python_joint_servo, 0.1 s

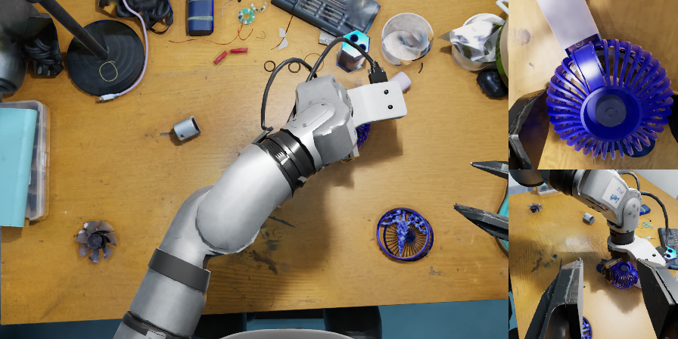R joints 15 -68 -59 -24 60 42 77, 196 -193 243, 40 83 -38, 91 -42 3, 39. L joints -99 -7 -91 62 -52 53 -43, 312 -100 17, 5 -26 -96, -98 -18 -1, 79. Camera 165 -4 714, 12 5 -99, -4 -100 -6
right.servo_j([0.269, -1.190, -1.024, -0.423, 1.044, 0.728, 1.339])
right.gripper.move(0.039)
left.servo_j([-1.730, -0.126, -1.584, 1.075, -0.901, 0.928, -0.758])
left.gripper.move(0.079)

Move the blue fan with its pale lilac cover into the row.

right.gripper.move(0.038)
left.servo_j([-1.727, -0.127, -1.584, 1.075, -0.901, 0.928, -0.758])
left.gripper.move(0.080)
